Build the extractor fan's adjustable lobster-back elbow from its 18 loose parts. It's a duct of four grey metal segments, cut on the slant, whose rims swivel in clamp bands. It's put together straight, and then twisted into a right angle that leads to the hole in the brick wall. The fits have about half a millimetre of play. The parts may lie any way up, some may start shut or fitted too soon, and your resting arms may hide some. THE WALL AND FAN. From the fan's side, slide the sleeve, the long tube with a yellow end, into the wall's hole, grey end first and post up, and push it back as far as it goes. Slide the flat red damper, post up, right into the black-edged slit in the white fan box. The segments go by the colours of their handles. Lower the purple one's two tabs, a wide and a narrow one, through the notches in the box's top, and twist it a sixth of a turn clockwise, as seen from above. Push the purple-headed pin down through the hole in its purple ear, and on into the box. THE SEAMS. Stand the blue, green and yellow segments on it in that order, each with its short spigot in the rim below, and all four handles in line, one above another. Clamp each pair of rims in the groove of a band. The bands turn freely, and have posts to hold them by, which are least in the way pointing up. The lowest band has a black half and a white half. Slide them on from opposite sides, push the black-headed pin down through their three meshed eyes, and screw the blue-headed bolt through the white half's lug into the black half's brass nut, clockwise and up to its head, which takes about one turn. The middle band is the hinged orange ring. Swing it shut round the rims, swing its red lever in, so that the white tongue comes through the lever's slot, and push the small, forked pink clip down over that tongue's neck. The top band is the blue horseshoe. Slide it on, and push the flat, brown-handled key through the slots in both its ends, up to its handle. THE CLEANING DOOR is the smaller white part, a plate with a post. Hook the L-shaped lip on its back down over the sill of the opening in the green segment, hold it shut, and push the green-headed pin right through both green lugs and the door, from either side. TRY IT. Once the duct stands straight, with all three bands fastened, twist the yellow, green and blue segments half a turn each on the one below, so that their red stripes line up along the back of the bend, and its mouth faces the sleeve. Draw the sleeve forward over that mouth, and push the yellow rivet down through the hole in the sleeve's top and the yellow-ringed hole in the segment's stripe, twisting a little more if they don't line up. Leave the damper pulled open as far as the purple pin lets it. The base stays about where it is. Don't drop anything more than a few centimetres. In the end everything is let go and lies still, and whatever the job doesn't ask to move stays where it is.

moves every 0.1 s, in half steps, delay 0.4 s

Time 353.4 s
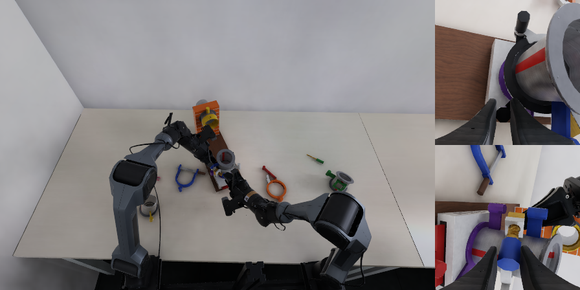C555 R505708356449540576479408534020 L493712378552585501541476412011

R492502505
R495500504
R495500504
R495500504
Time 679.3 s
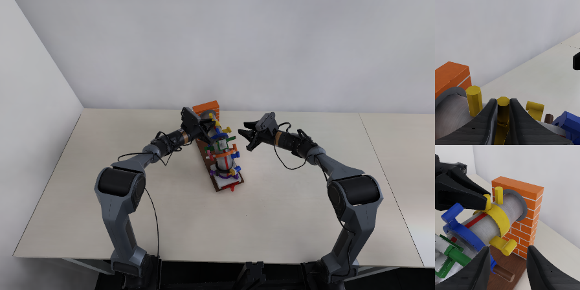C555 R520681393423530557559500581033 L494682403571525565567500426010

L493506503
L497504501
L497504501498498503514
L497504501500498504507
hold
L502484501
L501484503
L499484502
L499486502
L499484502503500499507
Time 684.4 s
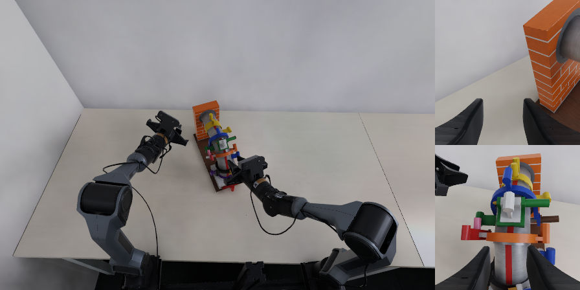C555 R512690361455534582589512544033 L455690405519548586587533462034

R505596463476506475500 L474566445464496512506
R503594466477506476500 L478564443462498511500
R501586469479504477500 L484564433459504509500
R499580473480504480500 L492566421456508505500
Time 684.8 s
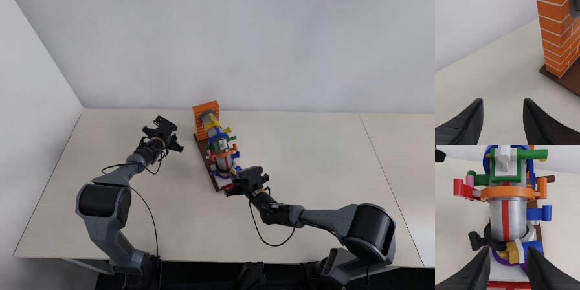C555 R513703353464549579592508537033 L449699398509564577586533462039

R496558481486502484500 L497554431465508503500
R494532491494500491500 L510550426464512500506
R494512498 L519548419462516497506
R493504503 L520540429467514495500
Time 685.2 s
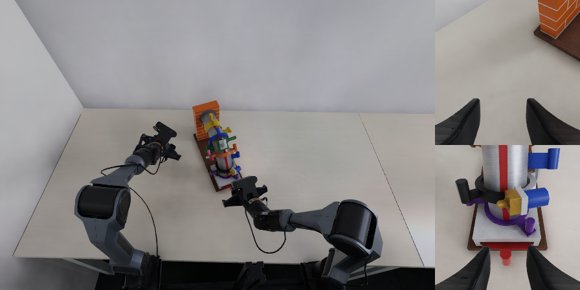C555 R514715348472561574594502534033 L447706390507576565585530456040

R493504503 L530536424468520491500
R493504503 L539532421467522485500
R493502503 L535526432473522487500
R495502504 L545520431475524484506
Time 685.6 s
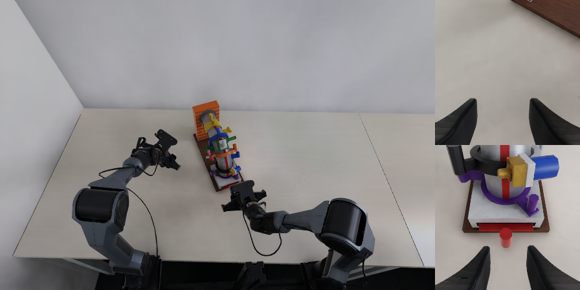C555 R514719346475564572594500533033 L449711380512585551581521446045

L554514428475528479506
L545510438480522483500
L550502437481526478500
L559496435482528472500
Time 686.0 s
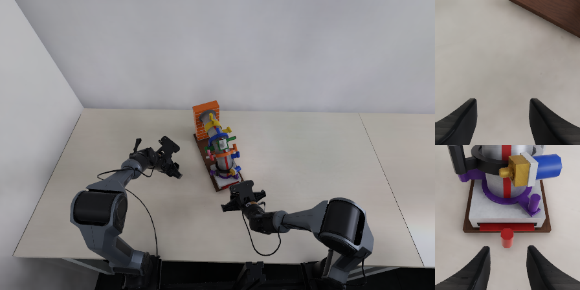C555 R514719347475564572594500533033 L454714371523590538577508436048

L549498446485524479500
L556490443489526474505
L560482444491526470505
L550486452492524476500
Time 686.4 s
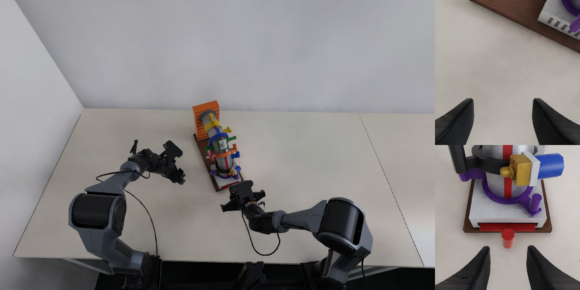C555 R514719347475565572594500533033 L461713364537588529568495427051

L548482455493522474500
L543480459495522475500
L545478460496522476500
L536484466497518479500
